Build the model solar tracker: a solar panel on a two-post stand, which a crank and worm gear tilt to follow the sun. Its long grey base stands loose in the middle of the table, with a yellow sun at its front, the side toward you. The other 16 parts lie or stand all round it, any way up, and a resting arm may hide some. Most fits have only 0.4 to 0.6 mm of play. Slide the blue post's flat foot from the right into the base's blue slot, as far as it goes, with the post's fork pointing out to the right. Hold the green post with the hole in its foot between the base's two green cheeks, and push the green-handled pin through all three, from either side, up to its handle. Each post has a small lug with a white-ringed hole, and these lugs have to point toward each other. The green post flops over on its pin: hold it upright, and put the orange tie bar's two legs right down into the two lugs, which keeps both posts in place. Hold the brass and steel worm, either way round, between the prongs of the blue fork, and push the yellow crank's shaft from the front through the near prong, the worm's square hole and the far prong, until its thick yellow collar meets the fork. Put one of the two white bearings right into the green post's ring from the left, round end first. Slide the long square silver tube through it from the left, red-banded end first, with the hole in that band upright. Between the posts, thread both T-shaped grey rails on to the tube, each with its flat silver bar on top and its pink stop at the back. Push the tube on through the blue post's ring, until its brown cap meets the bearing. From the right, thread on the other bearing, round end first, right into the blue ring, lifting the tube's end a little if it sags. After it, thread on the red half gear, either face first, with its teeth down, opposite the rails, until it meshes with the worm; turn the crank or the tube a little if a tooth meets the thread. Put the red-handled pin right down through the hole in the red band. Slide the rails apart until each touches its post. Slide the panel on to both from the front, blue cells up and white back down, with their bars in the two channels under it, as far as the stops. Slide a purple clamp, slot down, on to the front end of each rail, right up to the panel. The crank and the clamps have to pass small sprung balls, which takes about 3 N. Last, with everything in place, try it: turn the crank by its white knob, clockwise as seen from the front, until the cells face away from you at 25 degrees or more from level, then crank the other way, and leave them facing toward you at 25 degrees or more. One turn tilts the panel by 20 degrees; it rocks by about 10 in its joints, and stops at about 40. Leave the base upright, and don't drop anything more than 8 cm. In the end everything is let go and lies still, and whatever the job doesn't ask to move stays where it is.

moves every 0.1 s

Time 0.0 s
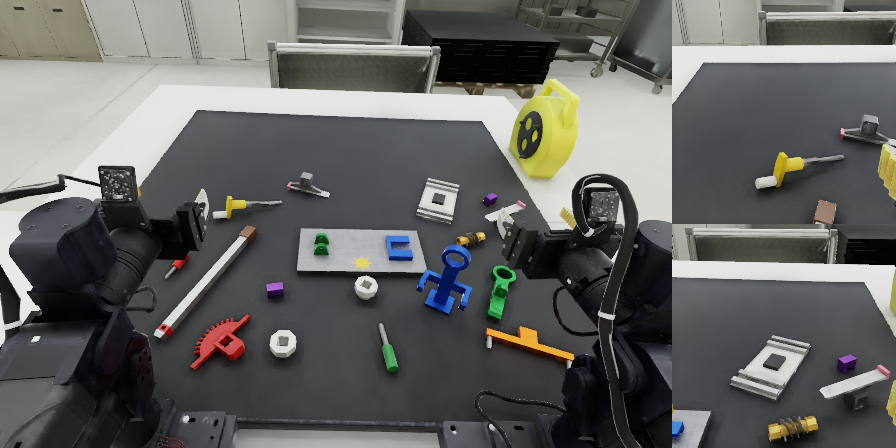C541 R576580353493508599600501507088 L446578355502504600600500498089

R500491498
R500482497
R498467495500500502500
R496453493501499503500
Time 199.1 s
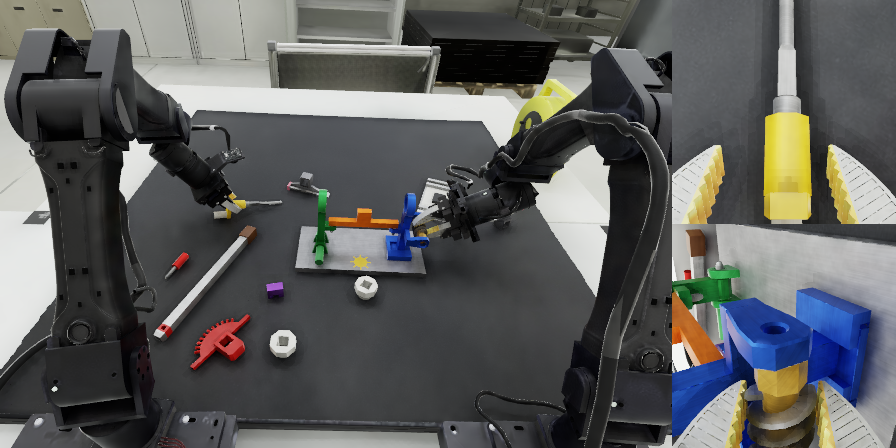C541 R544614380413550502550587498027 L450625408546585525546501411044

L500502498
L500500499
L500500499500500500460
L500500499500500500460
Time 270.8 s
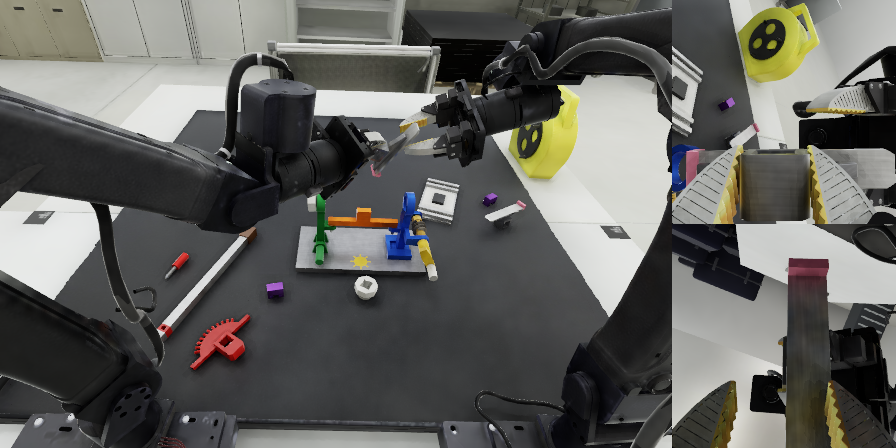C541 R528562372406533499513536408035 L519564370567517573548415476026

R492497485497498500500
R492496485497497500500
R492496485498497501500
R492496486499497501500
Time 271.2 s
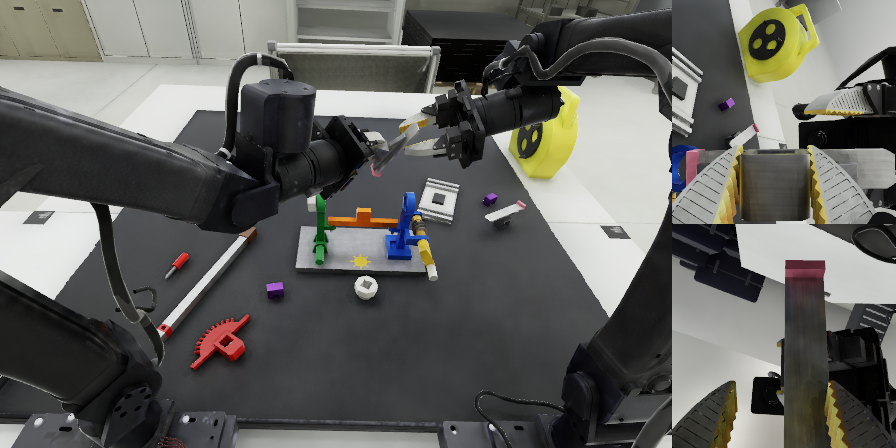C541 R528563372406533499513535407035 L519564370566517573548415476026

R492496486499497501500
R493495488499497502500
R495496493
R504501502
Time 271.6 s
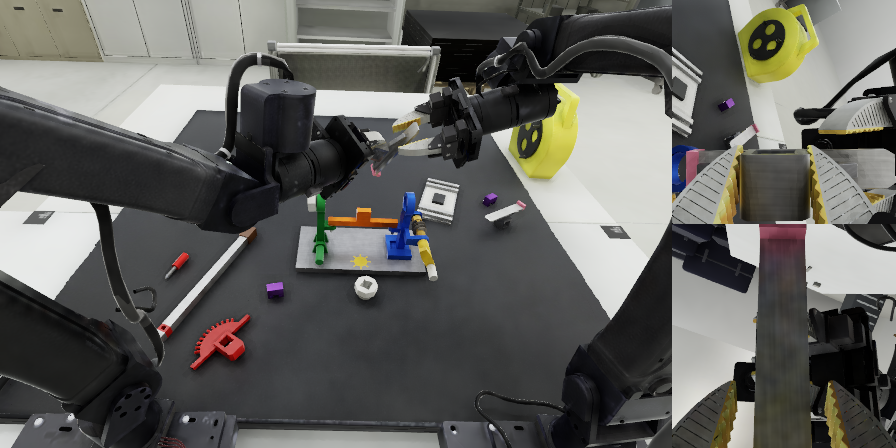C541 R525560368405532495516535408035 L519564370566517573548415476026

R505505503
R505505504
R504504503
R503503503
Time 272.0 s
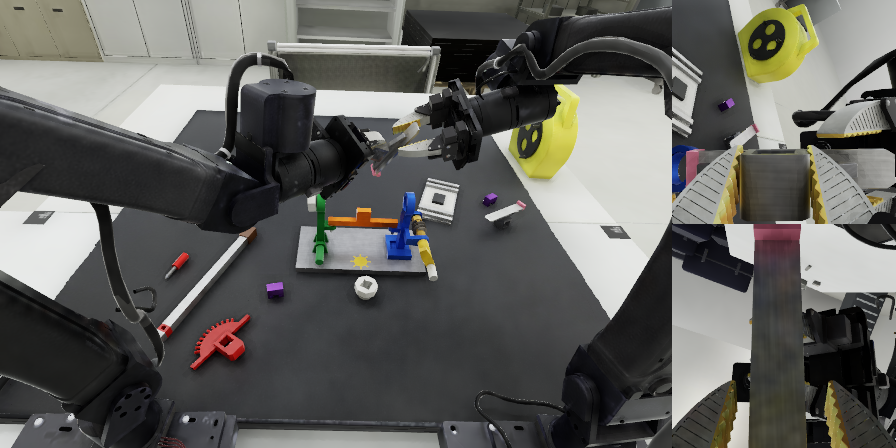C541 R525561368405531495516534407035 L519564370566517573548415476026

R503503504
R503503503
R502503502
R501503502
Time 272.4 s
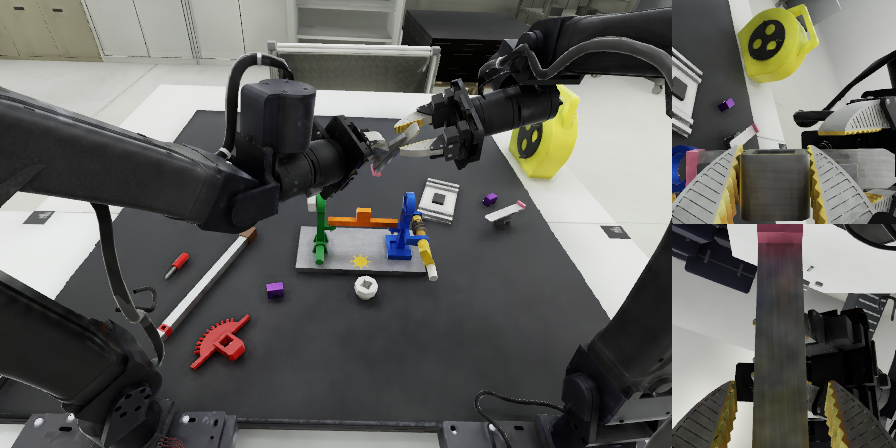C541 R526561368405531496515534407035 L519564370566517573548415476026

R500503502
R500503501
R500503501
hold
R500501500500500499465
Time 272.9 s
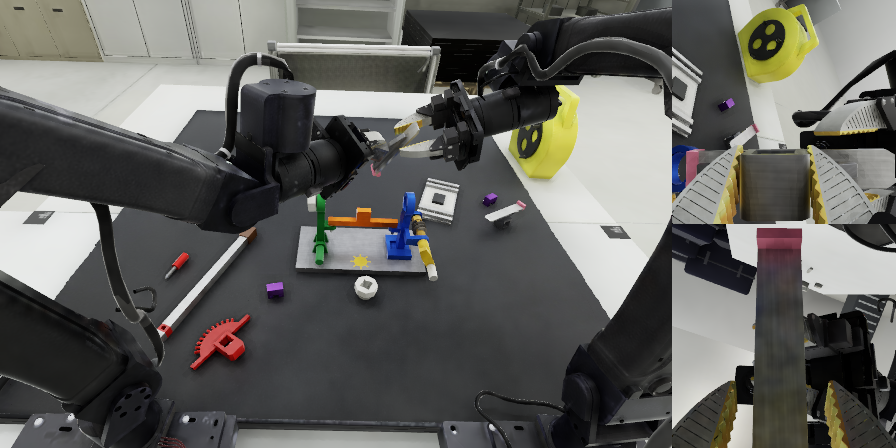C541 R526561368405532496516534407027 L519564370566517573548415476026

R500501500500500499465
R500500500500500500481
R500500501500500500481
R500500500500500500481
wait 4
L500500500500500500514
L500500500500500500510
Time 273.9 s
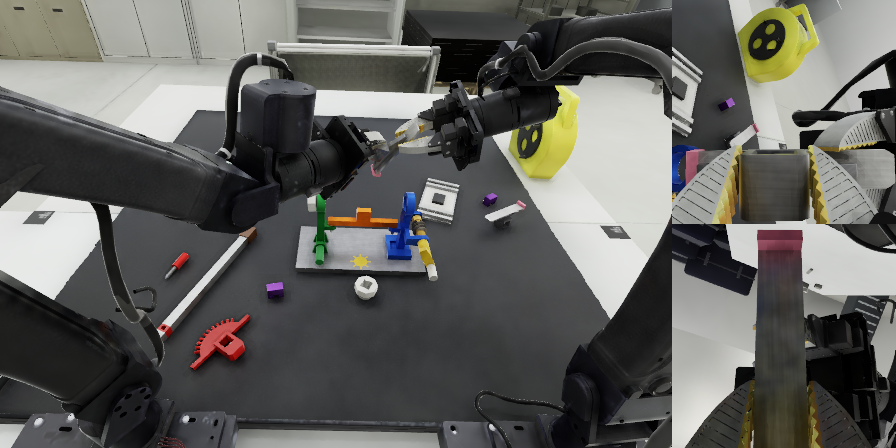C541 R526562368406532496516534407019 L519564370567517573548415476032

L500500500500500500508
R499498500
R499497500 L493498493
R499497499 L488497488
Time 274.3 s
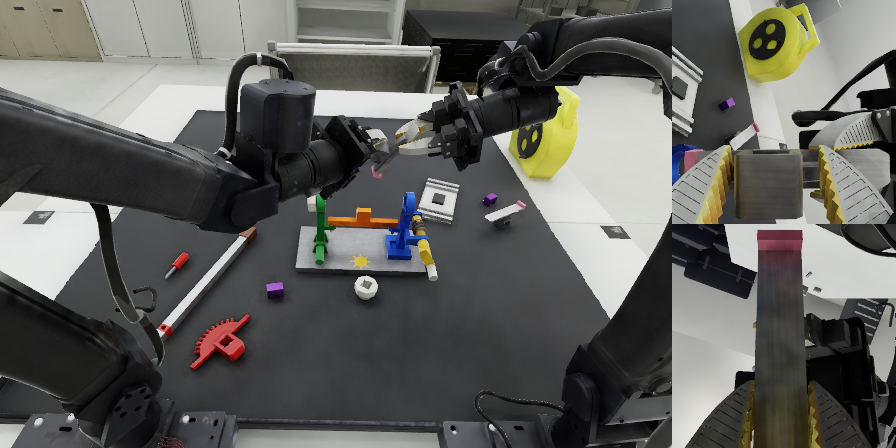C541 R526562368406533496516533407019 L519564369567517573548415476036

R499497499 L487497487
R499498500 L486500486
L487502486
L487503486
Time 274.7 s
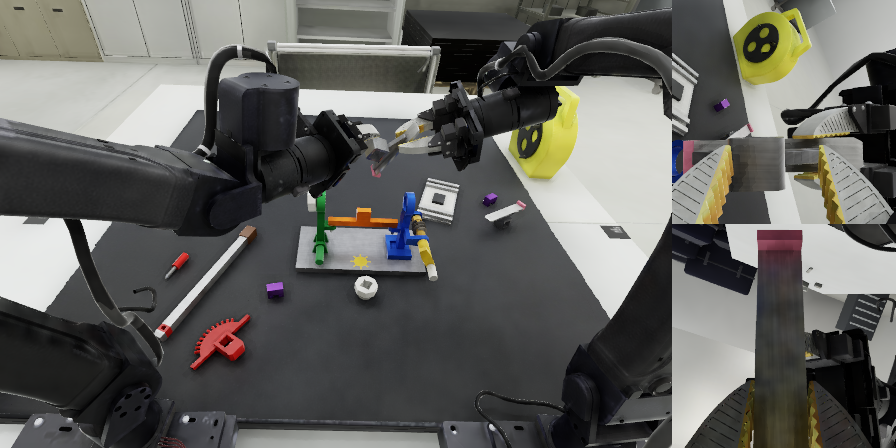C541 R526561368405532496516533407019 L515560366567515573546415475036

L489507488
L490512490498500502500
L490512490498500502500
L490512490498500503500
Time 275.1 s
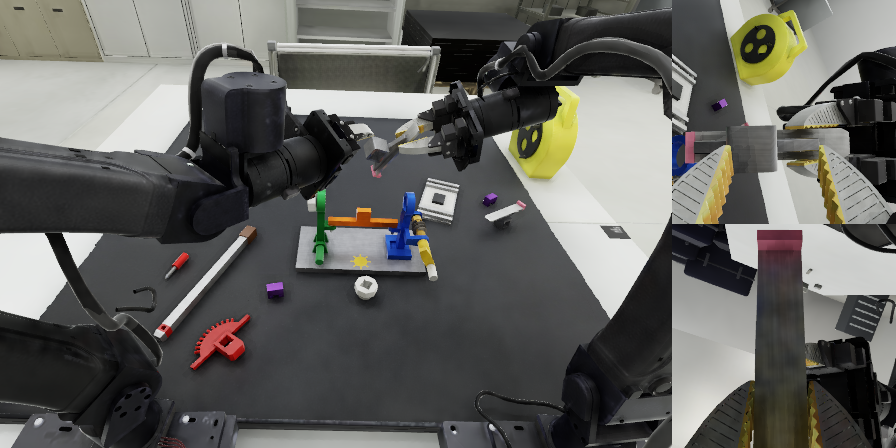C541 R526562368405532496516533407019 L513559363567514573546415475036

L490511490498500502500
L493511492498500502500
L495513495498500503500
L496514496498500503500
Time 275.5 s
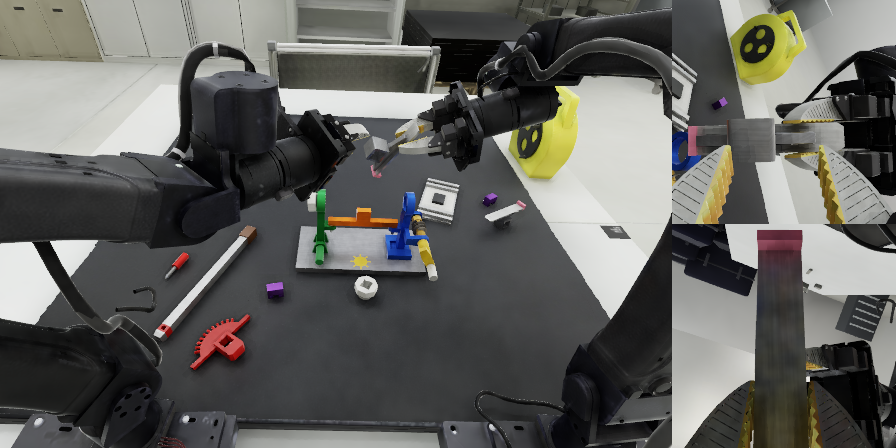C541 R526562368405532496516533407019 L512559362567514573546415475036

L496514496498500503500
L497514496498500502500
L497514497498500502500
L497510498
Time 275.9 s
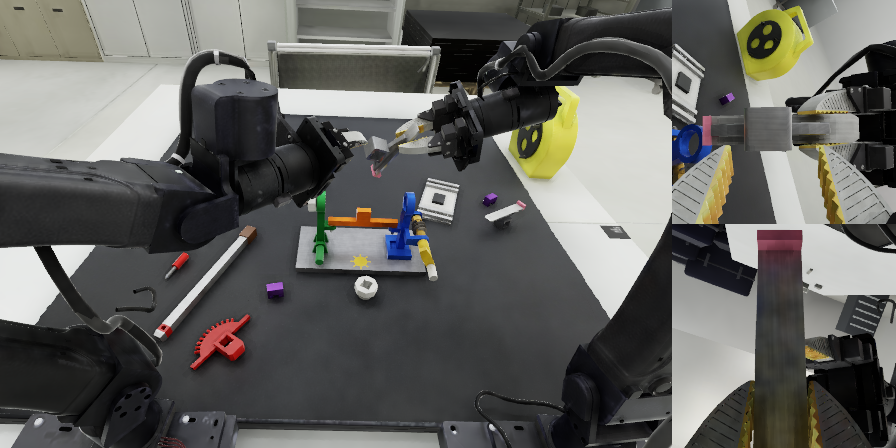C541 R526562368405532496515533407019 L511561361566516573547415476036

L498504499
L499502499
hold
hold
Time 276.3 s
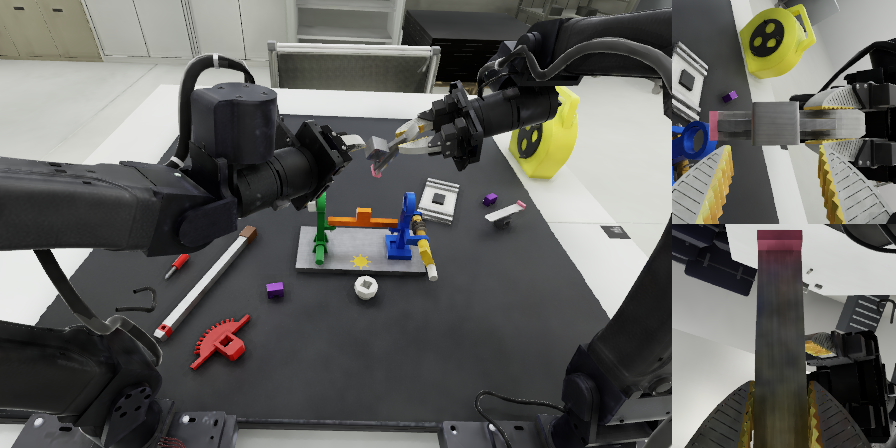C541 R526562368405532496515533407019 L511562361566517573548415476036

hold
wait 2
R505495504505500498490 L495500502499499504500
R511490508509499497490 L490500504499497508500
R513490509515497493490 L488497512499497514500
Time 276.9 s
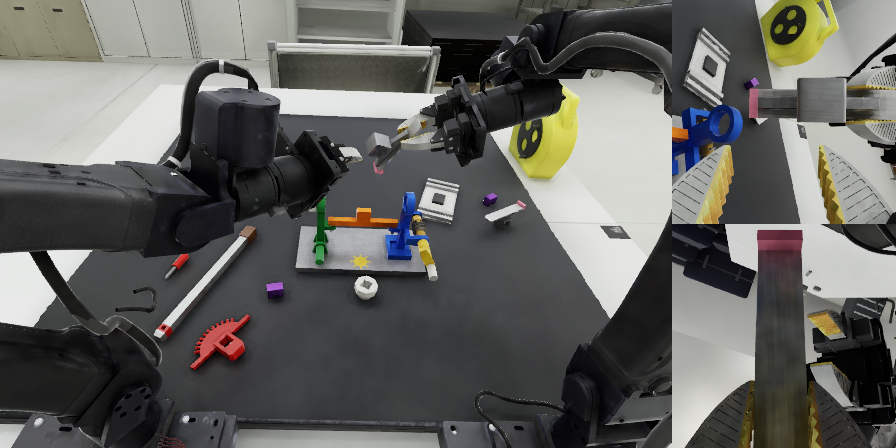C541 R527559369406534496516535408019 L509567360564527572555418482036

R515495510521496490490 L488490522501495517500
R512502507524494487490 L489487529502496518500
R511506504524493486490 L489494531500497520500
R511509503524492485490 L487498531499497521500
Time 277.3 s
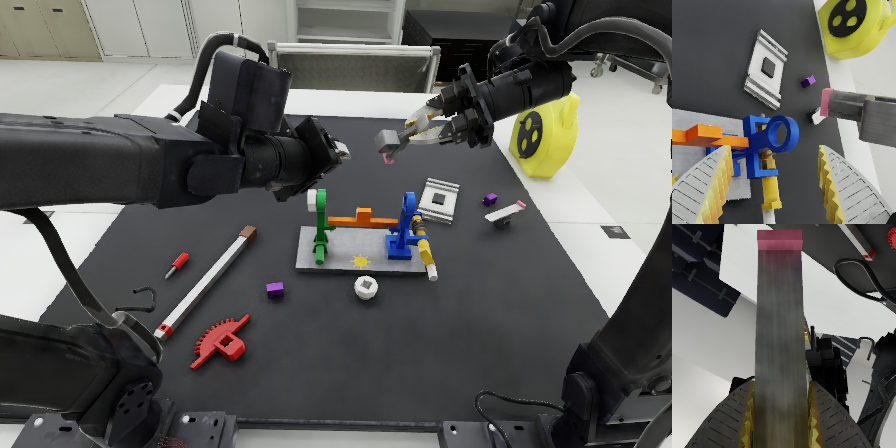C541 R530560371410544499526551418019 L505570367554545571572431489036

R511509502524492484490 L488498531499498521500
R510508501524492483490 L486499531499499522505
R510506500524491482490 L484501532498500522505
R510505500525491482490 L481503531497501522500
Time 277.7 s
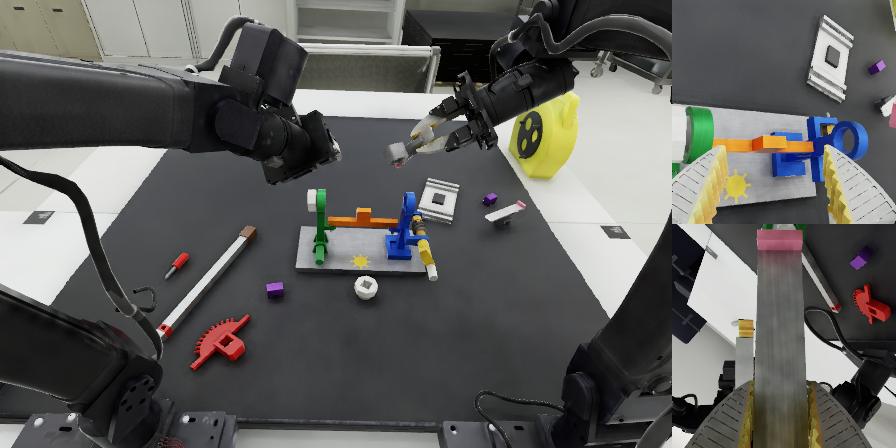C541 R533564372418557503539560430019 L500575374541563566586450494040

R508505501526490482490 L481504530496501522500
R508506501525490482490 L480506528495502521500
R509510499523490481490 L479507528494503521500
R510514499521490480490 L476509527493504520500
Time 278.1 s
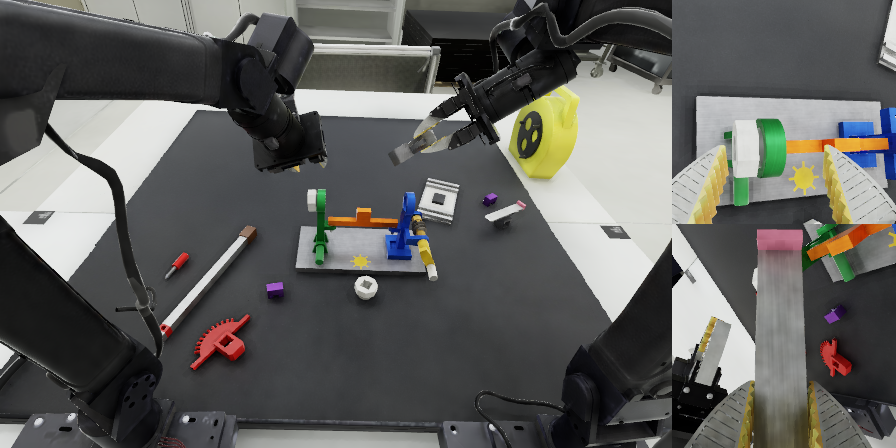C541 R535566374428568512555567450019 L493580379527579555595470497040

R510515499520490480490 L476511526492505520500
R511514501520490480490 L475512523491506519500
R511514501520490479490 L474514521490506519500
R512513502520491479490 L472515519489507518500
